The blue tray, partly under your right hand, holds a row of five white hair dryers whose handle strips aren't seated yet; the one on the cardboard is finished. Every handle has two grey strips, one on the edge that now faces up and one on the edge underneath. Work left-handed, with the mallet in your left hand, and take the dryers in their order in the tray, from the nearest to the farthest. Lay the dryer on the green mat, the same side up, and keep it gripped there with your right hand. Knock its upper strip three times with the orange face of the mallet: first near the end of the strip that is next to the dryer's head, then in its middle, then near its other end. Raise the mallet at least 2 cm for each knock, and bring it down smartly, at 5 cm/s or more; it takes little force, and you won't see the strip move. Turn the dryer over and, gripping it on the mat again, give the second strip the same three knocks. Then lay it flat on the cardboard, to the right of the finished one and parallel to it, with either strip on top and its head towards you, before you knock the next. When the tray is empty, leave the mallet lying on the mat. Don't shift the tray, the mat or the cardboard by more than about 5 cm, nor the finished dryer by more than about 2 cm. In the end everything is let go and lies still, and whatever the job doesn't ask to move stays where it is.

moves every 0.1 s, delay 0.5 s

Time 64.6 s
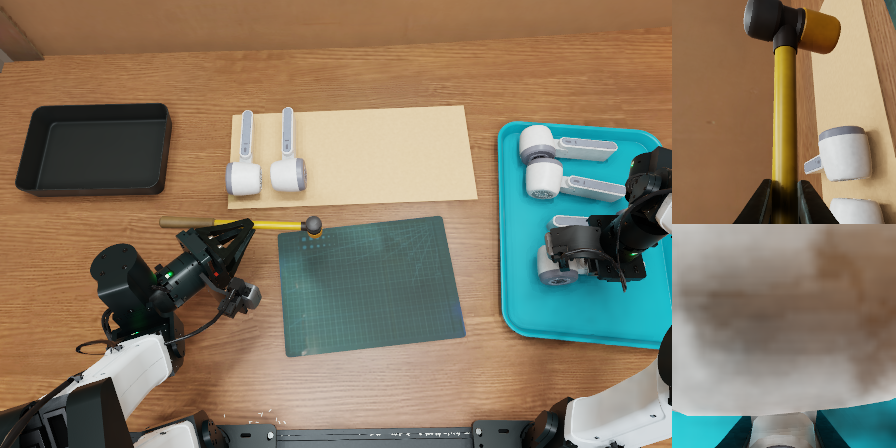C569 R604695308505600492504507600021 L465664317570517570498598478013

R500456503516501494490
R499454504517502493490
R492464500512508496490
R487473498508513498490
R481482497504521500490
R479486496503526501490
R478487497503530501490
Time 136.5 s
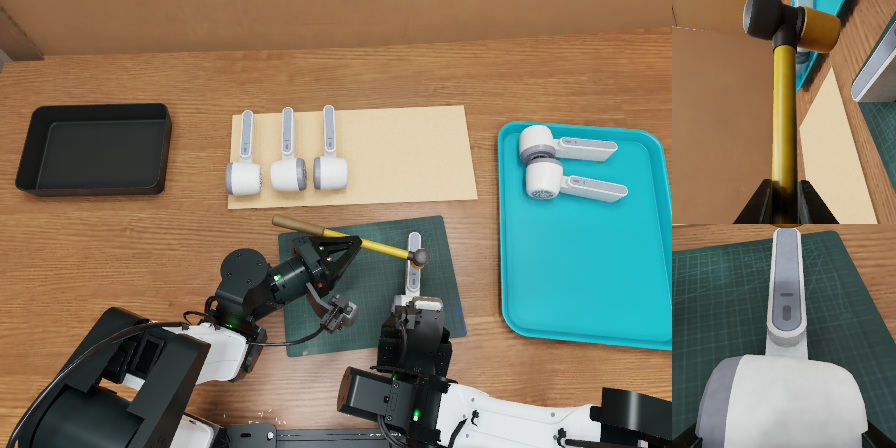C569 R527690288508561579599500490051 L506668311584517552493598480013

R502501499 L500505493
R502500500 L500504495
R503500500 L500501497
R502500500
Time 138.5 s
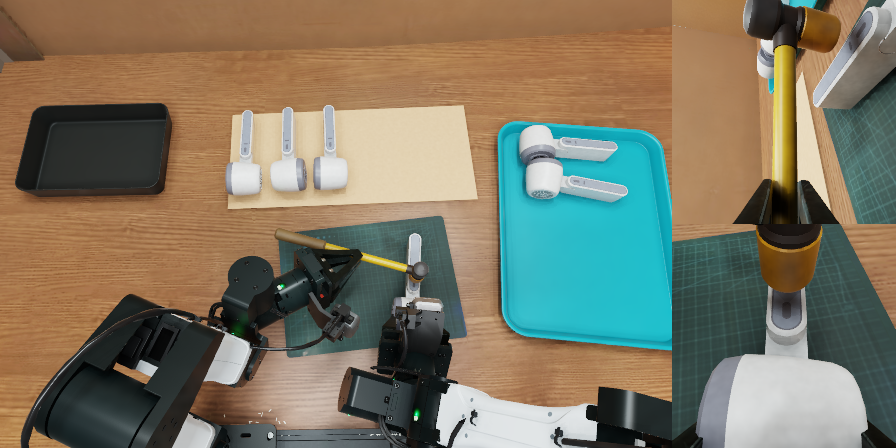C569 R527692288508562578599501490051 L505678307583526550489594468013

L504488528506501499490
L502513517497502502490
L501533507491502504490
L500537502490502504490
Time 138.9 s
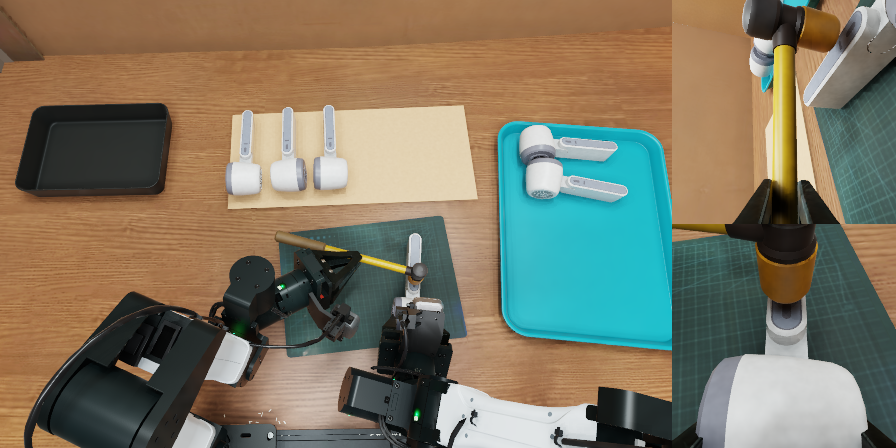C569 R527692288508562578599501489051 L506675309583525550491595469013

L501507505499502501490
L502483508507502499490
L502473519509501499490
L504465531512501498490
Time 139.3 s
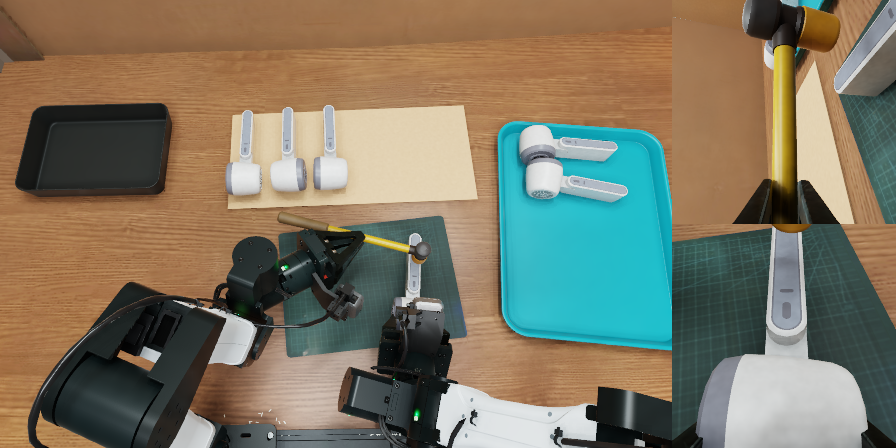C569 R527692288508562578599501489051 L507678315582526551490594467013

L505461537513501497490
L503484529507502499490
L502509517499502501490
L500528507494503503490
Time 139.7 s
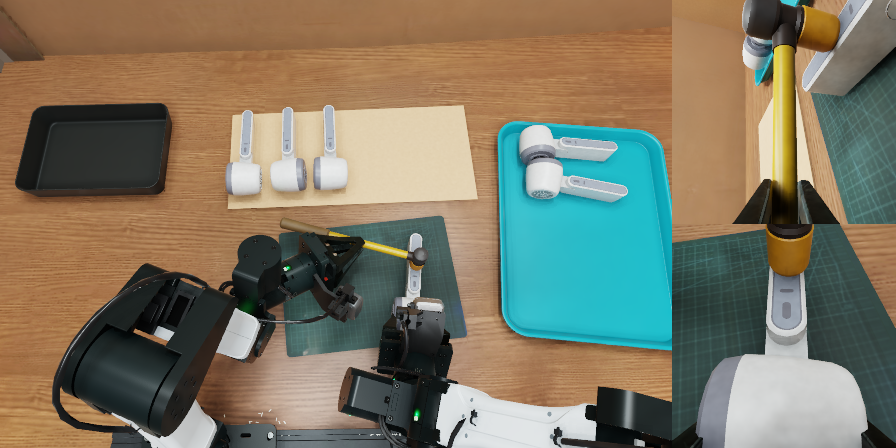C569 R527692288508562578599501489051 L507679315583527549490593465013

L499538502490502504490
L500508505499502501490
L502482508507502499490
L499467508511501498490
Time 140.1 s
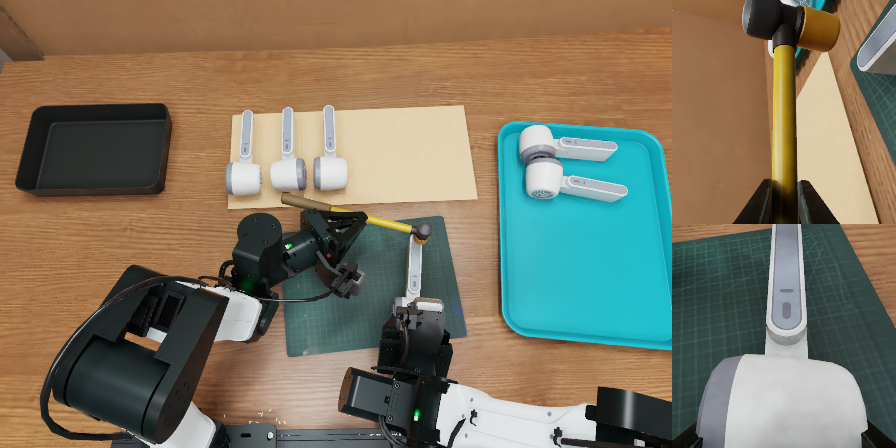C569 R527692288508562578599501489051 L508674324582523552492595471013

L497453509514500497490
L496451509515500496490
L483460508511495498490
L471469507507492499490
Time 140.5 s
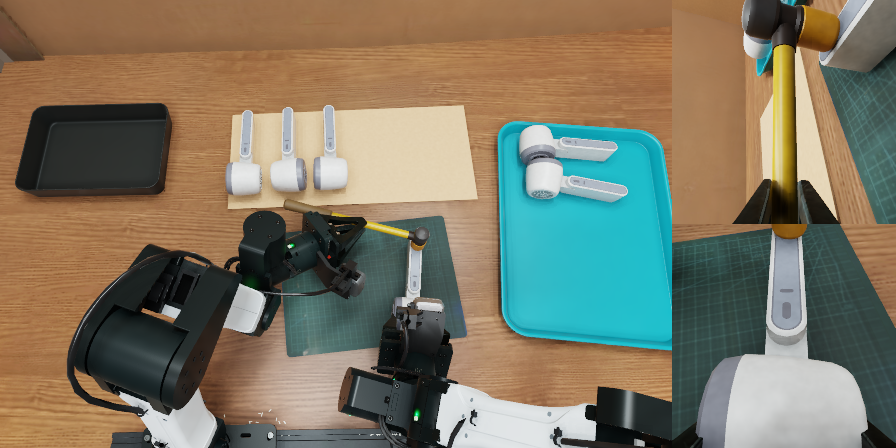C569 R527692288508562578599501489051 L508680323582528549490593465013

L469475505505491500490
L465480505503489500490
L461485505501488501490
L459486505501487501490
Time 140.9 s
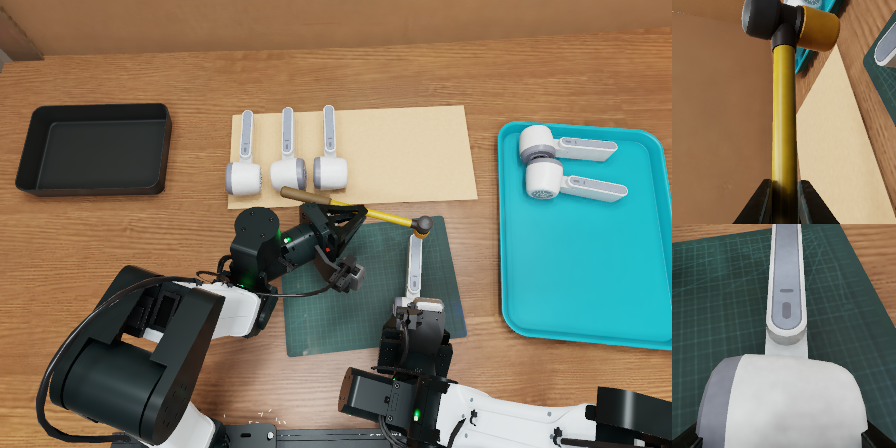C569 R527692288508562578599501489051 L507668325583519553494597476013

R498496500500499501490 L457483506501486501490
R496493501501499503490 L457484505501486501490
R495490501501499505490 L458484505501487501490
R493484502502499507490 L459485505501487501490
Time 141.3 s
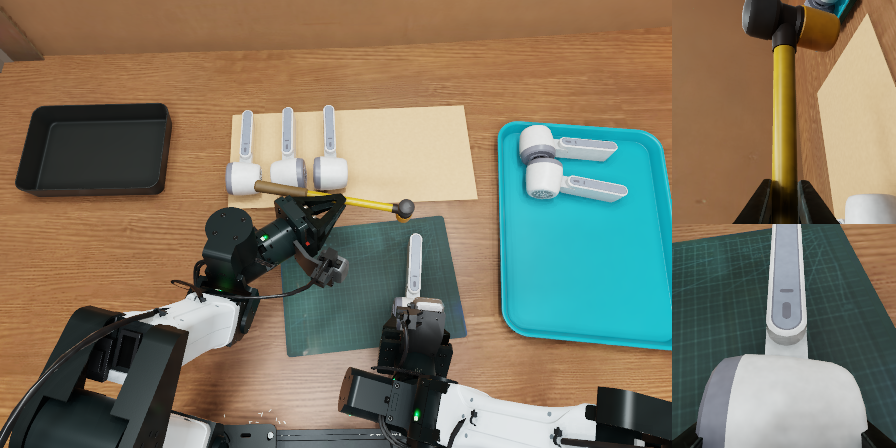C569 R527692288508562578599501489051 L496662326576517562497597477013

R490480503503499509490 L463487504501488501490
R488477504503500511490 L467488503501490501490
R488475505505500510490 L472491502501491501490
R490476506506500508490 L479493502501494501490
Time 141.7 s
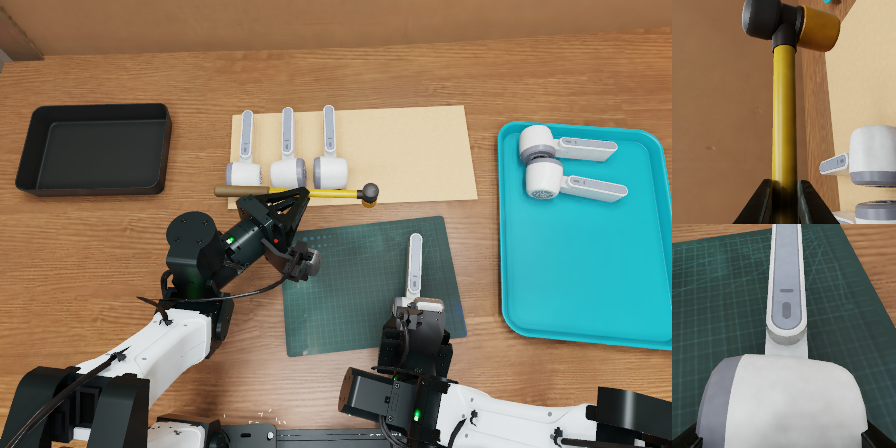C569 R527692288507562578599502489051 L482657328566518573500597476013

R491474507507501508490 L483493501501495501490
R492473508507501508490 L484495501500495501490
R492472508508502508490 L485493501501496501490
R493472508508502508490 L486493502501496501490
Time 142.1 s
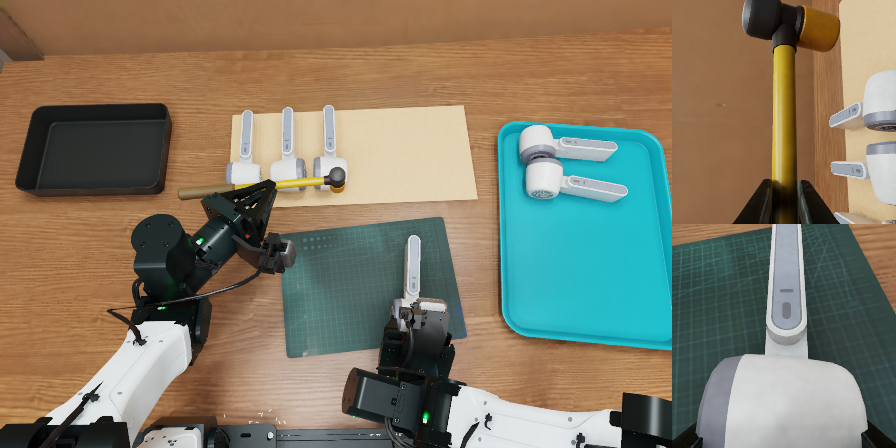C569 R526690287502565576599508490051 L472654329557518580503597476013

R493473508508502508490 L487493502501496501490
R493472509508502508490 L488492502502496501490
R493472509508502508490 L487491503502496501490
R494474508508502507490 L489492503501497501490
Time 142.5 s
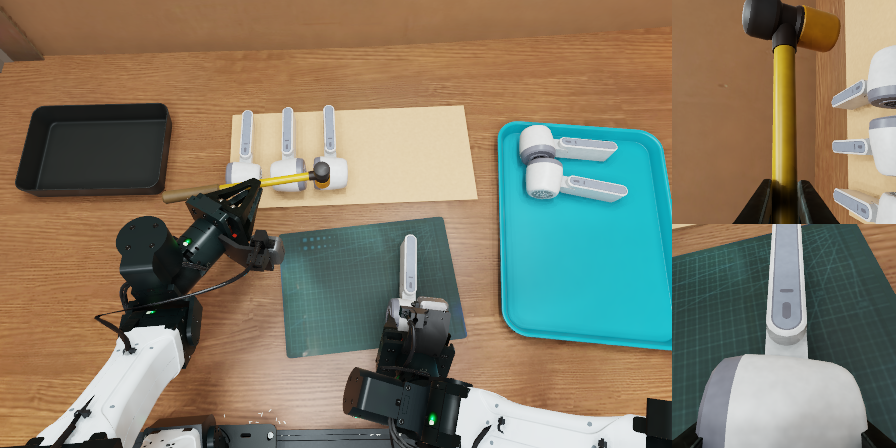C569 R525688287499565576599513490051 L468653329553519583504597475013

R494476508508502506490 L492493502
R495478508507502505490 L494491503
R496479508507502505490 L494490503503499501490
R495479508507502505490 L495491503503499501490
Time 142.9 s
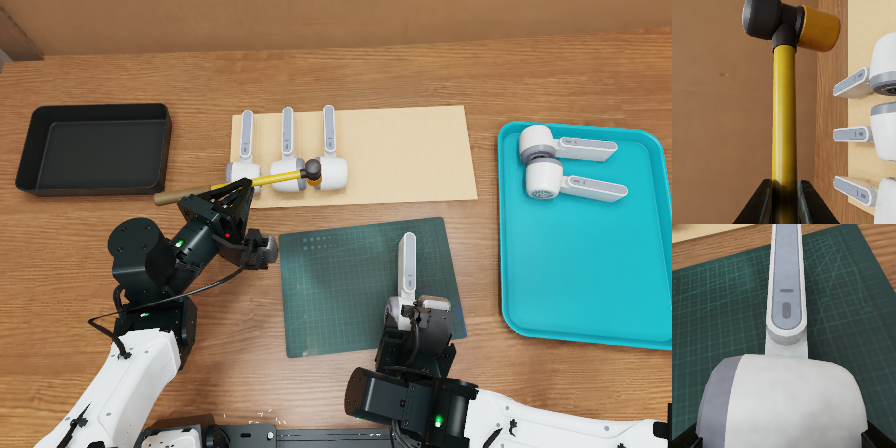C569 R524686287497564577598517490051 L465653329550519584505597475013

R495479507507502505490 L495491503503499501490
R496482507507502503490 L497492503
R497485507506502502490 L498492503
R497488505505501502490 L499493503
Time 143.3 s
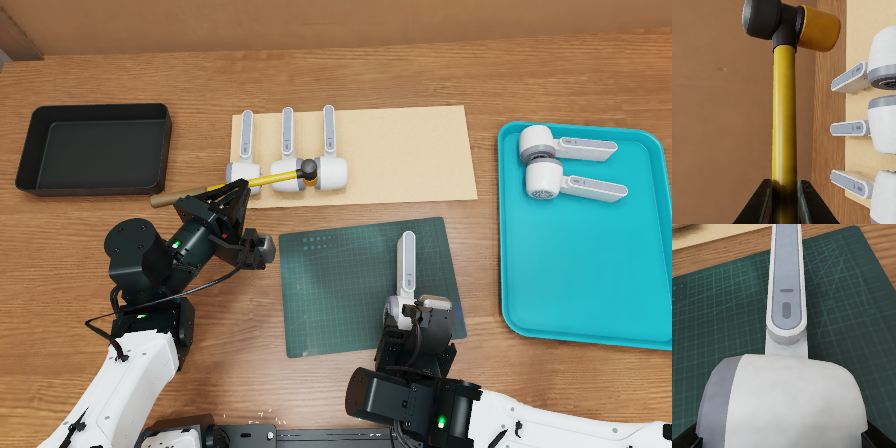C569 R524685287496564577598518491051 L464653328549520585505596474013

R496491504503501502490 L499493503
R497494502 L500495502
R497498501 L500497501
L501499500
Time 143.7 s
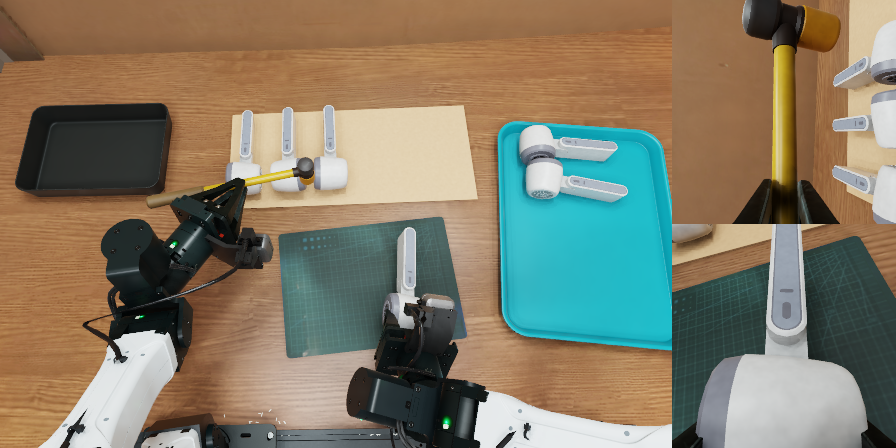C569 R523682288495561579597521490051 L463653329548520585505597475013

hold
hold
hold
hold
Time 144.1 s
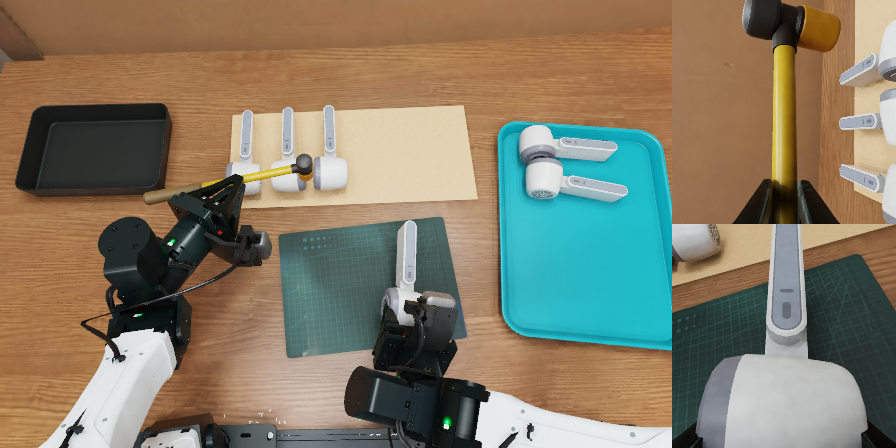C569 R523679289495558581597523490051 L463651329548519586504597476013

hold
hold
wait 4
R498495507500502502490
R497489515501504504490
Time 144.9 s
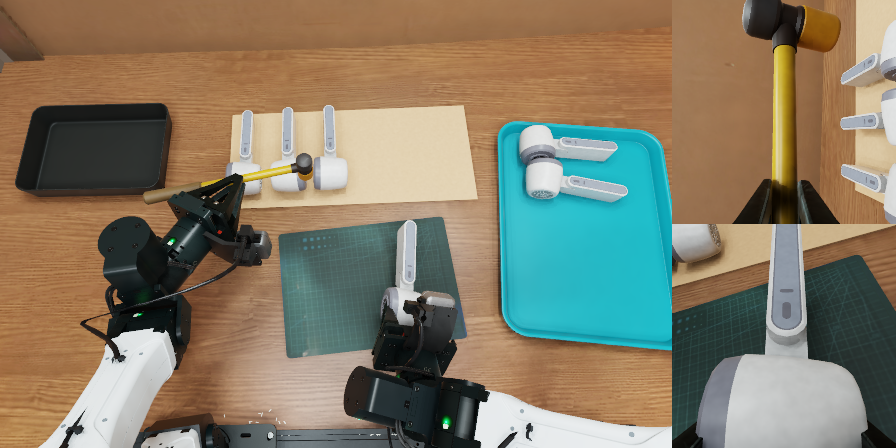C569 R523680289495558581597522490051 L463651329548519586504597477013

R493487524500505504490
R490489530499503502490
R486495533497499498490
R484501534495495495490
R484504534495493494490
R484505534495491493490
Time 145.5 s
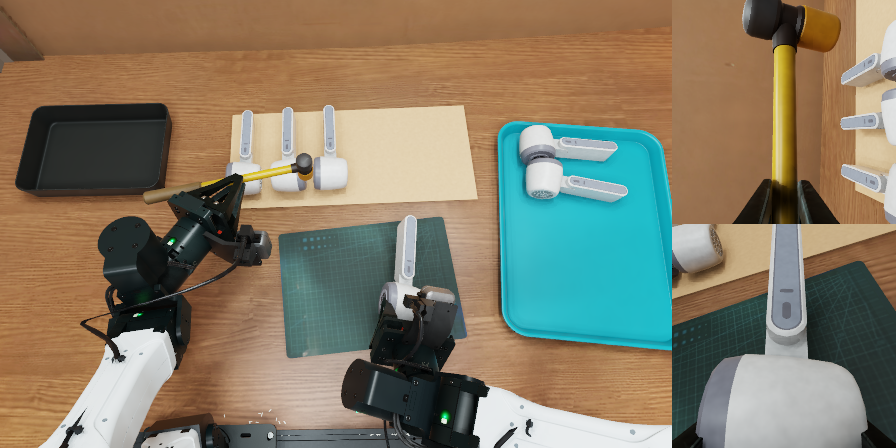C569 R521677293496557582595527486051 L463651329548519586504597477013

R486505535495490493490
R487504537496490494490
R489503537497490494490
R490503537498489494490
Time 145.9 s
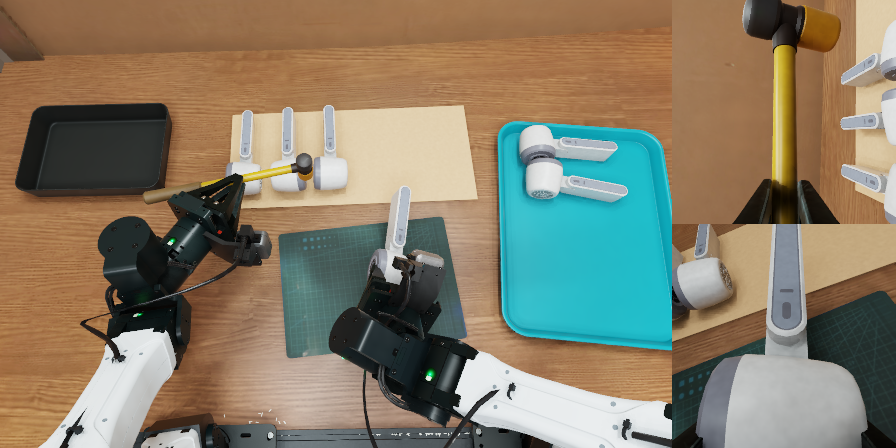C569 R517675306498558582595528483051 L463651329548519586504597477013

R492503537499489495490
R494503538499489495490
R497503538500489494490
R498502538500489494490
